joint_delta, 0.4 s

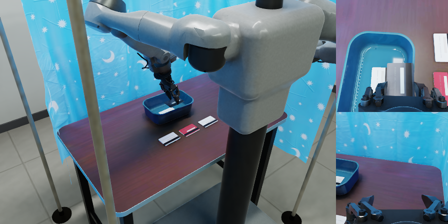R joints 43 -62 -106 138 41 -19 -17, 297 -333 221, 79 22 -58, 27 -96 0, 89. L joints -37 -65 102 -97 -71 31 15, 420 11 108, 4 -34 -94, -100 -7 -1, 53. Camera -535 718 865, 67 -47 -57, -58 -82 0

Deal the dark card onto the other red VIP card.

L555518530366469504327493
